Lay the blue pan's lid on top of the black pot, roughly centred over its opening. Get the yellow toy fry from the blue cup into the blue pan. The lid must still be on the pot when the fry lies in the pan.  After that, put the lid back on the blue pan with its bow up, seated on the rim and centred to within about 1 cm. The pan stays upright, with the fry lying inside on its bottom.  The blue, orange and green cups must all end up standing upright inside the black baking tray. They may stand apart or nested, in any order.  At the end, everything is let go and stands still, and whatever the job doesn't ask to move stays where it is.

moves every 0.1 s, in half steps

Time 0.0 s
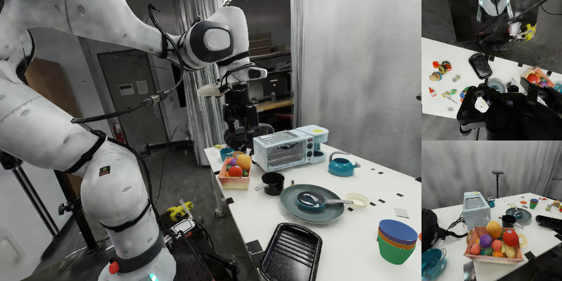C518 R519552382496600500457499590088e417467328

R520520509500488500460
R540542517500474500460
R549550521500470500460
R558564526500466500461
R566568526500462500471
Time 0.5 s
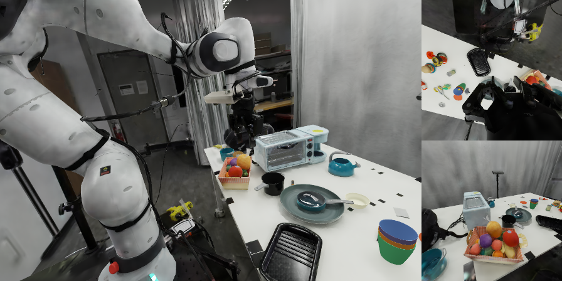C518 R525559385496600500445498584052e423465331

R563558523500464500480
R568558524500462500490
R574556527498460498500
R570550526498462498500
R573554529498462498500
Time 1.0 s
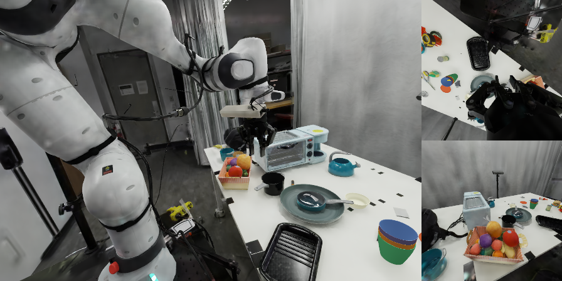C518 R534570389496600500428498569037e436463337

R577558530500460498500
R572552527500462498500
R574556527498462498500
R577558528498460500500
R572552527500464500500
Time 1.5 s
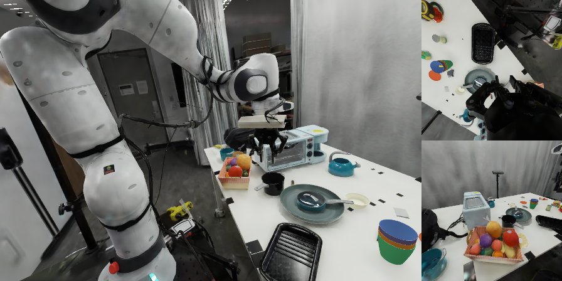C518 R544581393497600499414498551037e450464344

R577556530500462498500
R580560534500460498500
R571554534502464500500
R574558535502462500500
R578560536502462500500
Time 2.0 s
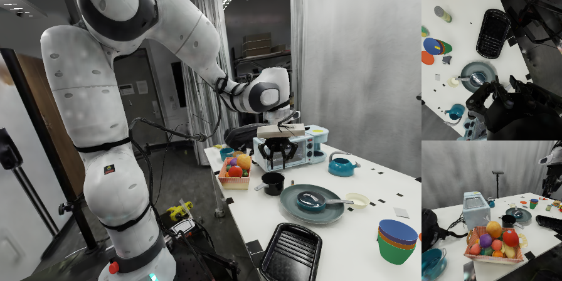C518 R553591397498600498405499532037e462467351

R571554534502466500500
R576558535502464500500
R578562536504462499500
R573556533504466499500
R576560535504464499500
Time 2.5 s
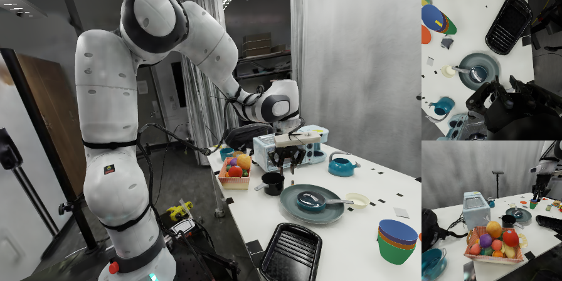C518 R564603402499600497400499507037e475474359

R580564534504462499500
R574556535504466499500
R576562537504464501500
R578564538506462501500
R574558537506466499500
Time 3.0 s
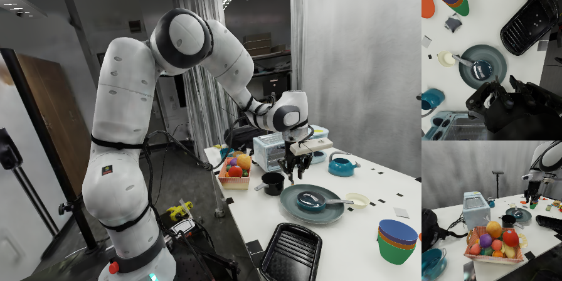C518 R574613407499600497401498484037e486483365

R578562538506464499500
R576560537504464499500
R574556535504466499500
R560540527504476499500
R553534523504478499500
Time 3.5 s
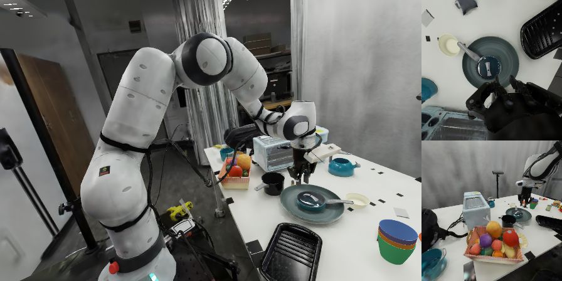C518 R583623411499600499406498466037e495492368

R548528519502480498500
R544524518502480498500
R542522517502482498500
R537520513502484500500
R535516512502486500500
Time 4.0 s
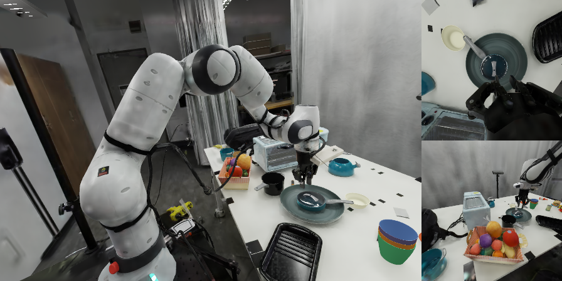C518 R588628414499600500410499457037e499498369

R532514510500488500500
R530514509500488500500
R528514509500488500500
R524510508500490500500
R519506505500492500500
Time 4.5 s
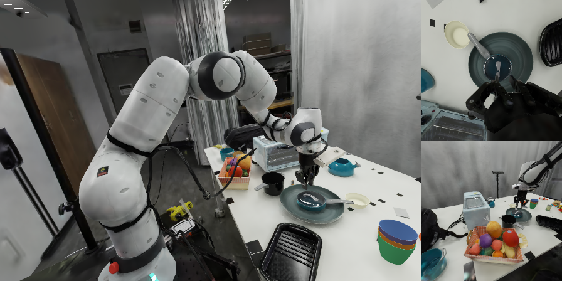C518 R591631415500600500412500453037e501501370

R517502503
R514498501
R513498502
R513498502
R510498500
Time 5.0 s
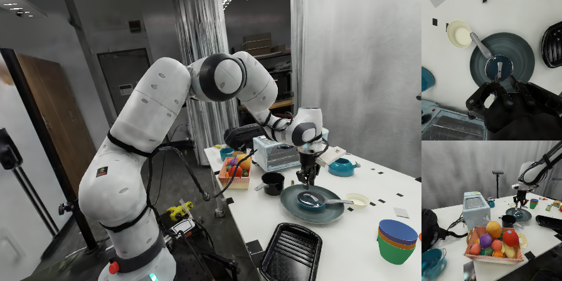C518 R592630415501600500413501451037e502502370

R506500501
hold
hold
hold
hold
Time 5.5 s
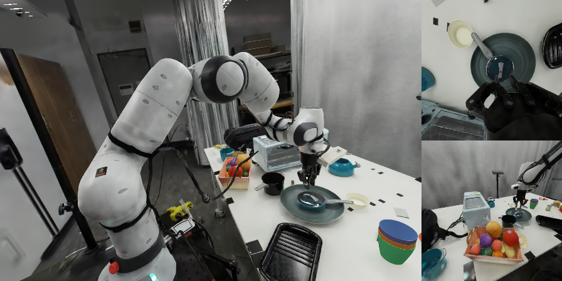C518 R593631415500600500413500451037e503503369

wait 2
R500522498500504500500
R502540498500506500500
R504552497500508500500
R506544499500508498500
R513540502501510496500
R515532503501510496500
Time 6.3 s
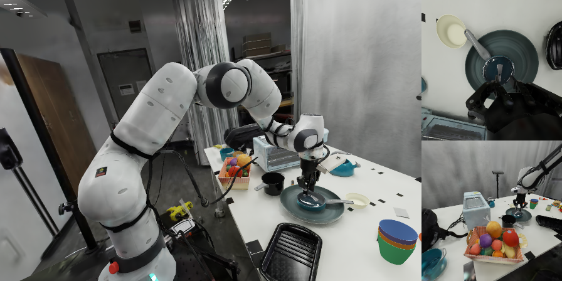C518 R592638415498600499412497452037e505507370

R515528503501510496500
R514526501501510496500
R514526501501508494500
R514524501501508494500
R514524501501508494500
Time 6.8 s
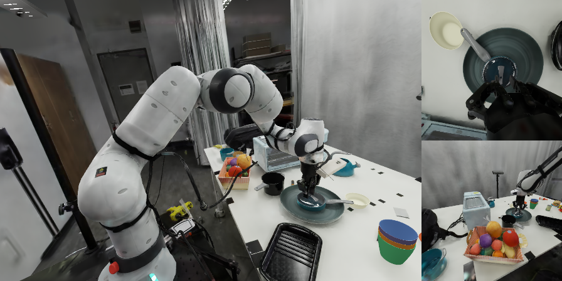C518 R592642415497600499411497454037e506510371

R514522501501508494500
R514516501501508494500
R513510502501508494500
R513506502501506494500
R512504500501506494500
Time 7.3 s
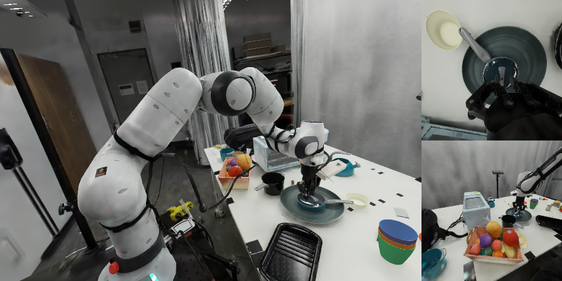C518 R592644415497600499411497455037e507512371

R512504500501506494500
R512504500501506494500
R508504499501504496500
R504502499
hold
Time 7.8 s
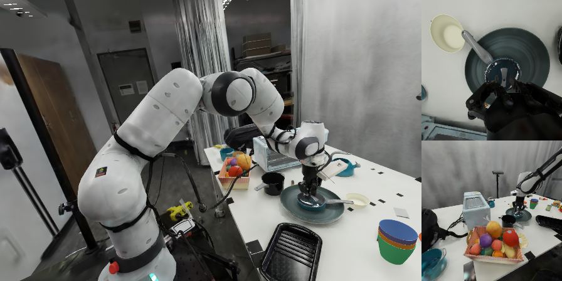C518 R594645415500600500410500456037e507512371

hold
R496502501
R496502501
R496502501
R496502501
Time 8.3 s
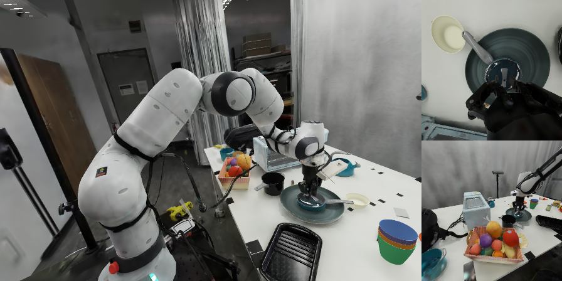C518 R594645415500600500410500457037e507512371

R496502501
R496502501
R496502501
R496502501500500500463
R496502501500500500463
R494502499500500500465
R491504496498500502475
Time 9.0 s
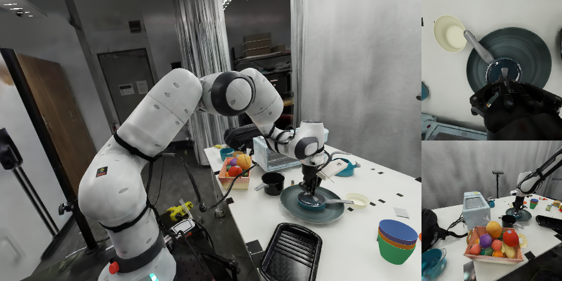C518 R595644415501600500410501457014e507512372

R491502494498500502484
R491502494498500502489
R491502494498500502489
R491502494498500502489
R491502494
R491502494
R491502494
R491502494
R487462498
R484422503
R471390520
R462362538
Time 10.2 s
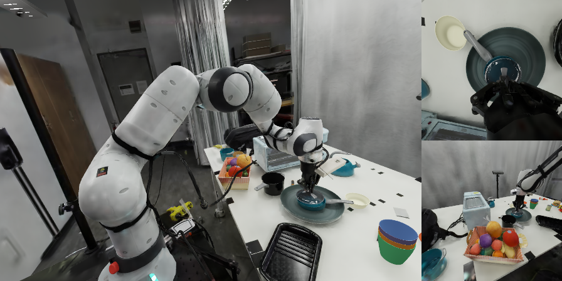C518 R593639417500600500410500457012e505508372

R449372556500502502490
R439394566
R440422562500504502490
R439446564
R439458564500506500490
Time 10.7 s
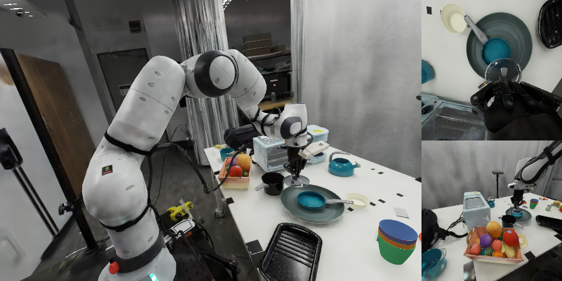C518 R583626429500600500409500458012e497499374

R445464563
R445464567500506500490
R448462569
R453462564500504498490
R468462545
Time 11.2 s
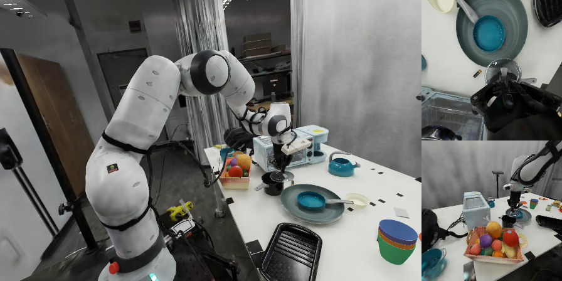C518 R571626441499600500408499462012e493497379

R474462537
R481464530500502498490
R483464528
R484464525
R486466523
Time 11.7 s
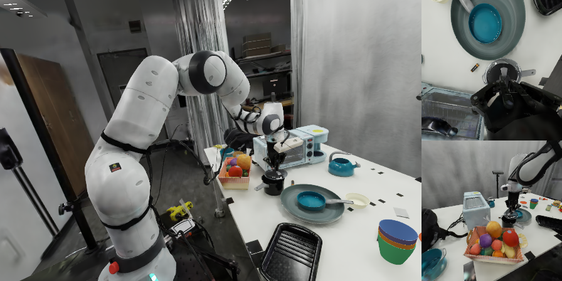C518 R567625447499600500407499463012e491497381

R490466520500500498490
R491466518
R491466518
R491464518
R493464516500500498490
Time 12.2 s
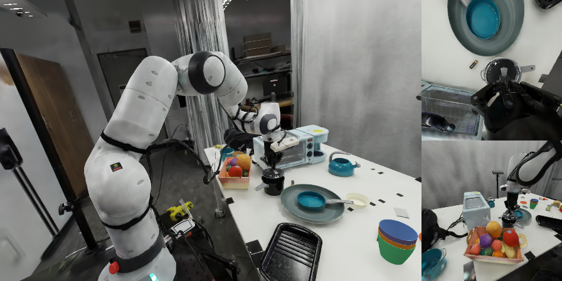C518 R564625450499600500407499464012e490497382

R496466511
R501466506
R503466504
R503466504
R503466504
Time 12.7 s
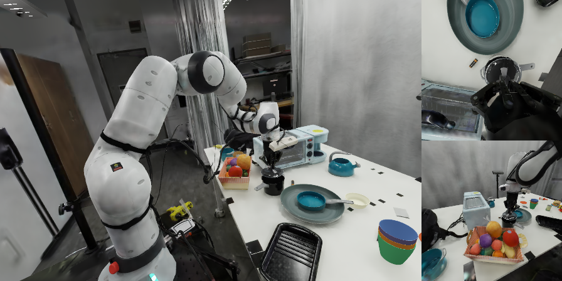C518 R564624451499600500407499464012e490496382

R502470502
R504480499
R504492497
R503502495
R502506498
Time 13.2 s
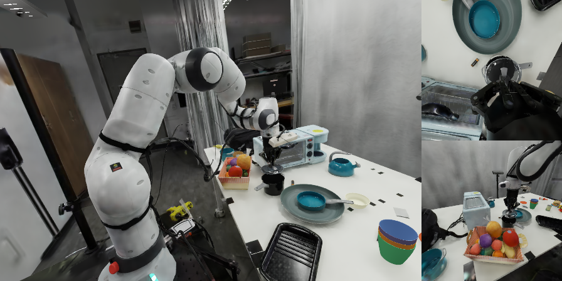C518 R564620451500600500407500464012e489495381

R500506500
R500504502
R501504504
R503504504
R502504502
R502504502
R502504502
R502504502
R504522501
R506536501
R508546501
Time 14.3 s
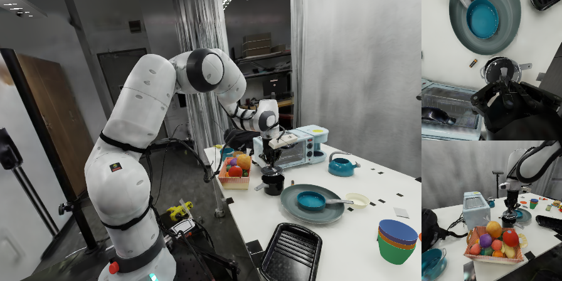C518 R563622450498600499407498464012e490495381

R511546502
R513538504
R515530505
R516524507
R516520507
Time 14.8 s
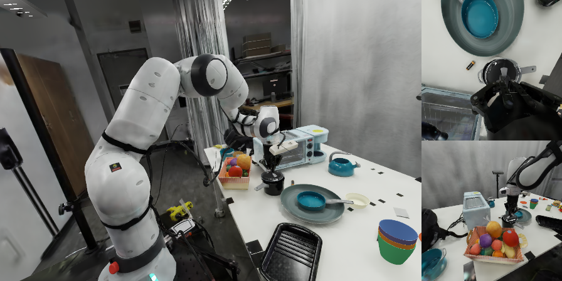C518 R563629449498600499407498464012e491499382

R518520509
R518520509
R518516509
R518510509
R518506511
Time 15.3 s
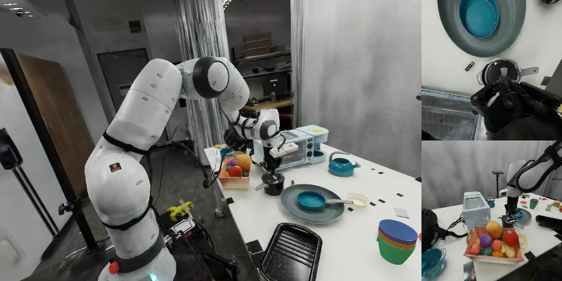C518 R563632449498600499407498464012e492500383

R518502511
R514502510
R509502506
R505502503
R502502500
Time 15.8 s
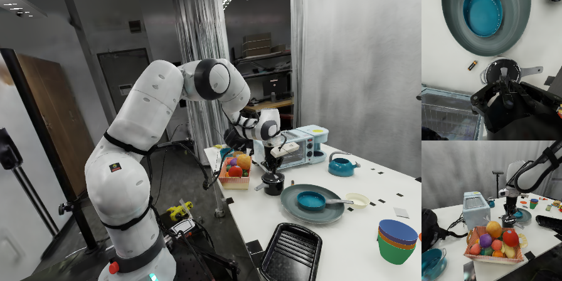C518 R565632451499600500407499464012e493501383

hold
hold
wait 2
R500498498500500498524
R500498498500500498524
R498500498500500500524
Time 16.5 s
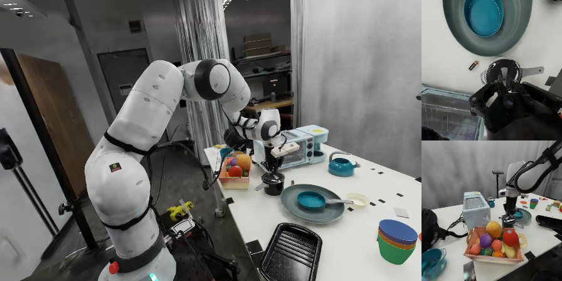C518 R566632451500600500407500464025e493501383

R496500499498500500515
R496500499498500500506
R496500499
R496500499
R495500497
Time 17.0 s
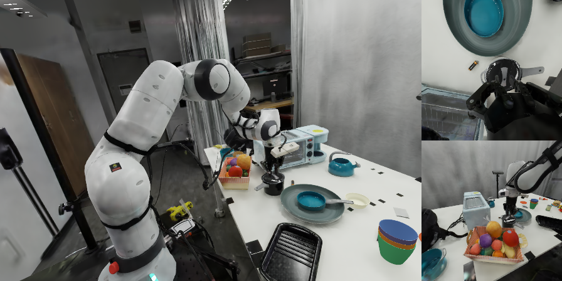C518 R565632451500600500407500464036e493501383

R497500496
R497500496
R497500496
R497500496
R505460485496502499540
R513420471489502498540
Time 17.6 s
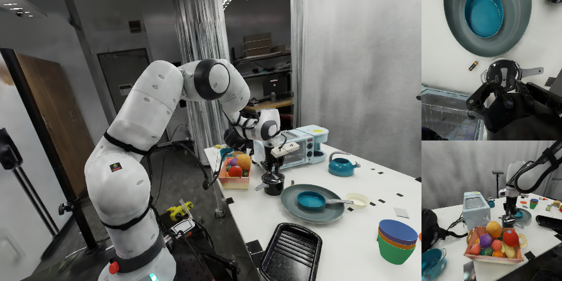C518 R566631450500600499407500463042e492501383

R527422446482502493540
R538438430476502490540
R542466419472502489532
R529488438479502494523
R529500440479504494514
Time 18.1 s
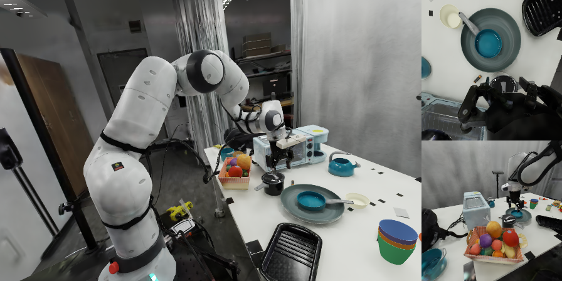C518 R573623437506599484407500464086e490497382

R537502436476504492505
R545504426472504489500
R539506448478502492500
R541508448478502492500
R545510445476502490500
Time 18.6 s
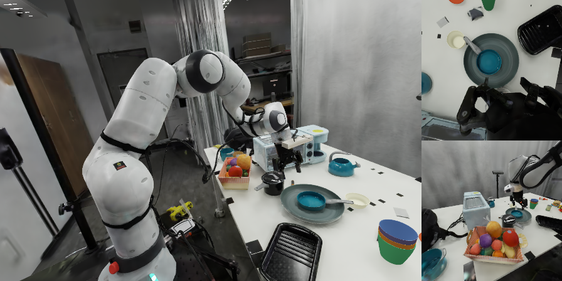C518 R579623423511595469407499464088e490498383

R553510433472502489500
R542510452478502492500
R543510449476504492500
R547510445474504491500
R555510433472502489500
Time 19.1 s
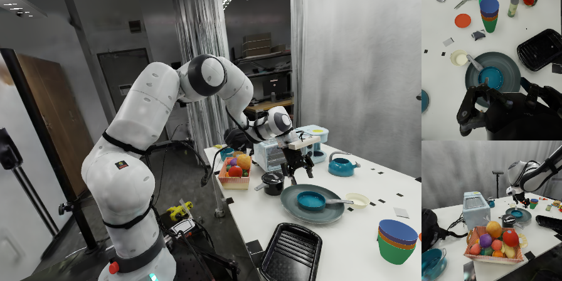C518 R587624410516587454406499465088e491502385

R544512451478502492500
R545512447478502492500
R548512442476502490500
R555512433472502489500
R543512449478502490500
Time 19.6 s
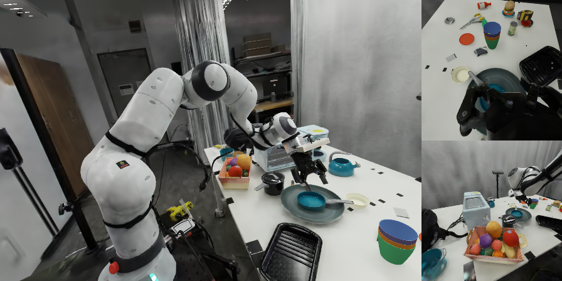C518 R594624397521578441406499466088e493507387

R543514447476504490500
R546514443474504491500
R553512433472502489500
R543514449478502490500
R545516445476502490500
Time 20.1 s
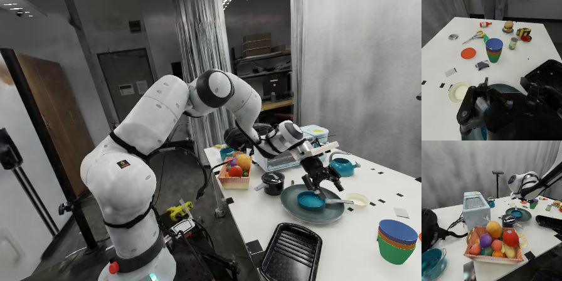C518 R602625385524567429406499467088e496514389

R546516441474502491500
R551514436472502489500
R543516447478502490500
R540518454480502491500
R535516461482502493500
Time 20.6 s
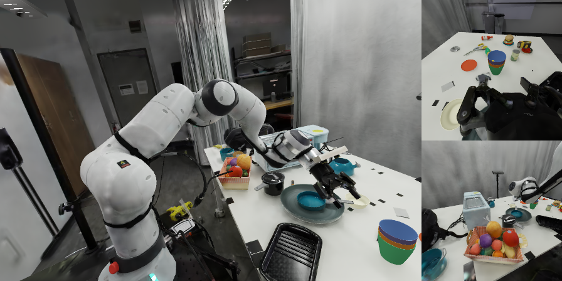C518 R609626373527554420406499467088e499521391

R532514466484502493500
R529516468487502494500
R523516473489502496500
R520516478491502496500
R519516480493504497500
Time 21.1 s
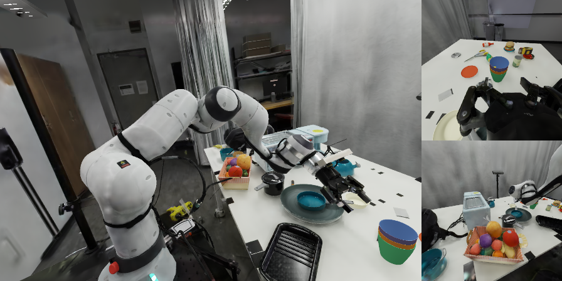C518 R613626368529546416406499467088e500527391

R517516481493504497500
R517516481493504497500
R516518479493502497500
R513520483
R510520486
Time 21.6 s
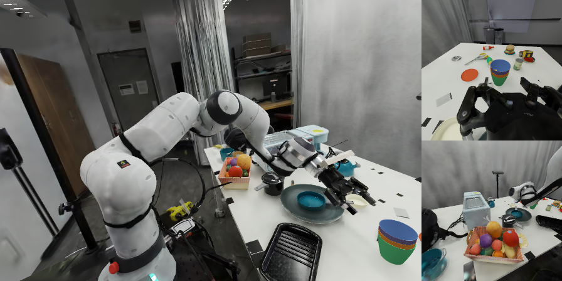C518 R614626365530542414406499467088e501530391

R506518491
R507516493
R505516495
R505516493
R503516493
